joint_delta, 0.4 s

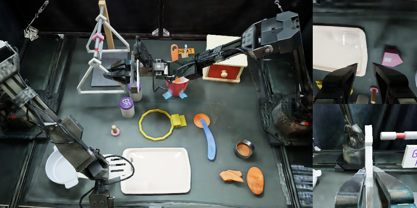R joints -12 30 10 -21 -45 16, 74 170 184, -5 100 2, 100 5 0, 9. L joints -39 16 16 18 56 36, -203 122 56, 17 -19 -97, -4 98 -20, 28. Camera -427 -3 812, 52 1 -85, 3 -100 0

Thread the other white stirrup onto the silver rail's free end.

R495501499509497488491 L500500500500500500501
